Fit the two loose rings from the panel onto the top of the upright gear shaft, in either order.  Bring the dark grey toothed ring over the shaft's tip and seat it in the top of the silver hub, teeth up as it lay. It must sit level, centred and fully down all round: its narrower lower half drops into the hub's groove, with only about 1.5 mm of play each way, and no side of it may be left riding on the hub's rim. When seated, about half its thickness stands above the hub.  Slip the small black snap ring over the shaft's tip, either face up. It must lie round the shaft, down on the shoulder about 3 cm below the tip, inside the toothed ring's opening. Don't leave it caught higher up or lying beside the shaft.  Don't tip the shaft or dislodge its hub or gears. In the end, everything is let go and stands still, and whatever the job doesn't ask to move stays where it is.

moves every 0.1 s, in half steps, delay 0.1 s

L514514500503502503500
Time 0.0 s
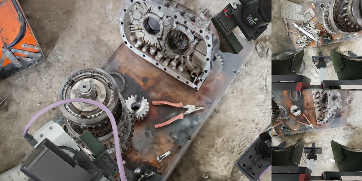C567 R562664359465587534570500571087 L473664270467588535574501567087

L530528498509506506500
L558552498516510513492
L578554504528516522492
L586558518536520527490
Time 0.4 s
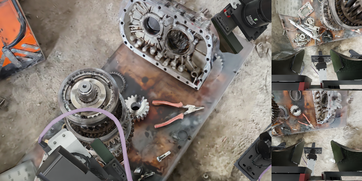C567 R562664359465587534570500571087 L480674268470589535576500565082

L578558532540518528494
L570560552540516525492
L566564559540514522495
L561560563538508521494
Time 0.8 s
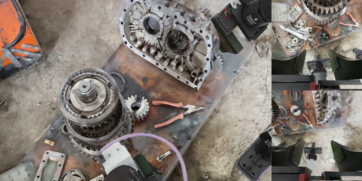C567 R562664359465587534570500571087 L498689269468580550585500553072

L557558567538504521500
L553552577538500518495
L549550582538494515500
L543548590538490512495
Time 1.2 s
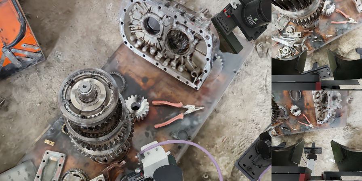C567 R562664359465587534570500571087 L511703275471573562591502540067

L542542597541488510500
L543540607541490507500
L546540613542492505500
L552536618544494504500
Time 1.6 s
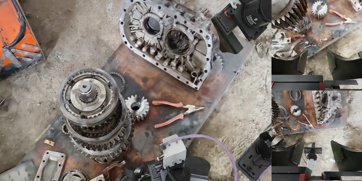C567 R562664359465587534570500571087 L522720287470566569594506535062

L556530623547496501500
L562524628549498498495
L566522630551500497495
L563516624552500495500
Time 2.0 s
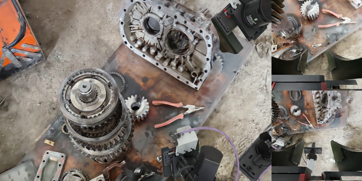C567 R562664359465587534570500571087 L531736299469562572595511531059

L560514615549500492500
L552504604547500492500
L546498599544500493500
L538494585540500491500
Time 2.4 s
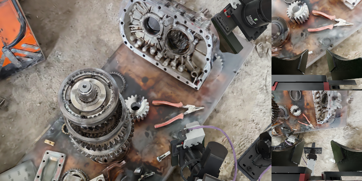C567 R562664359465587534570500571087 L538749309471555578595510529058

L529500568532500493500
L520498551527498496500
L516496541523498497500
L513490535520498497500
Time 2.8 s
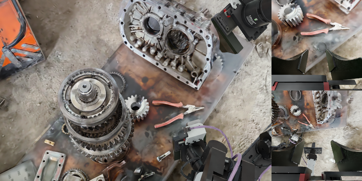C567 R562664359465587534570500571087 L541754314472550582596506529058

L512486531517498497500
L509484528516498498500
L509482525514498500500
L507484521511500500500
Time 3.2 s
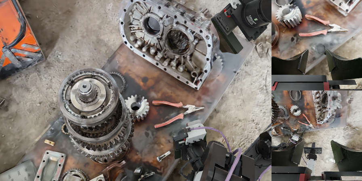C567 R562664359465587534570500571087 L542755316473547584596503529058

L507484521510500501500
L506486520508500500500
L504490516507498501500
L503494508
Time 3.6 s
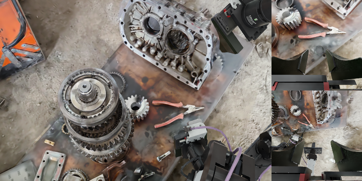C567 R562664359465587534570500571087 L543754318473544586596502529058

L500498503
hold
hold
hold
